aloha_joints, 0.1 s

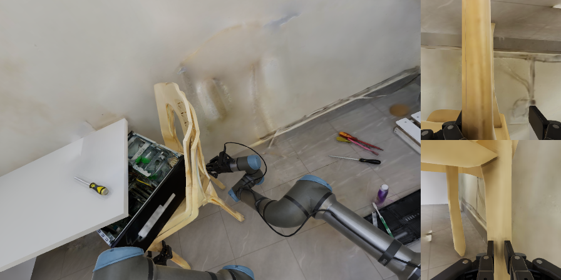R joints -54 -178 -33 21 129 -11, 771 382 305, 25 96 -12, 97 -24 8, 17. L joints -1 -122 -122 -146 -23 27, 387 657 294, 92 33 -23, -35 94 -2, 76. Camera -2 -10 1349, 66 24 -71, -5 -93 -35
[-0.025, -2.138, -2.136, -2.550, -0.410, 0.474, 0.87, -0.938, -3.108, -0.576, 0.363, 2.257, -0.191, 0.19]

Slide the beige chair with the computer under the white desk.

[-0.025, -2.138, -2.129, -2.551, -0.411, 0.468, 0.87, -0.937, -3.109, -0.575, 0.360, 2.259, -0.191, 0.18]
